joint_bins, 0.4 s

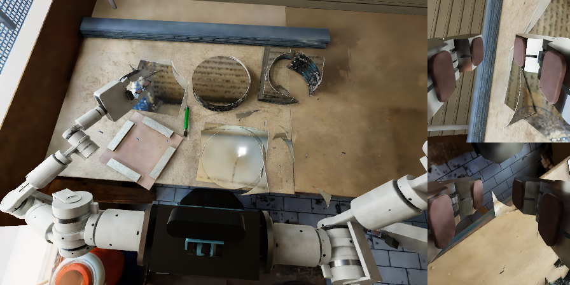R joints -114 -69 -6 -102 32 -92 -86, 83 -588 124, 20 43 -88, 42 77 48, 51. L joints 56 28 -44 -110 -40 20 45, 702 372 126, 83 -48 -29, -38 -11 -92, 51. Camera 68 -9 1088, 31 2 -95, 8 -100 1

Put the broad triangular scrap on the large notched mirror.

128 128 128 128 128 128 128 128 194 131 111 128 181 50 141 127
